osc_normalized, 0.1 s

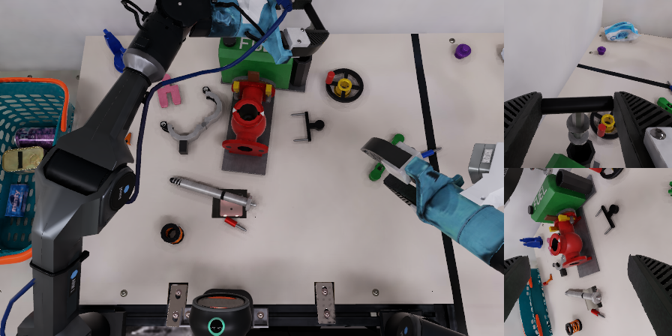R 260 -210 198, 68 45 -58, -29 -56 -77, 87. L 523 -114 201, 29 -87 -39, -95 -32 1, 64. Camera 106 -15 709, 28 1 -96, 0 -100 -1

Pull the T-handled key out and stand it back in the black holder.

[0.000, 0.000, 0.000, 0.000, 0.000, 0.000, -0.86, 0.001, -0.002, -0.021, 0.005, 0.002, -0.006, 0.49]
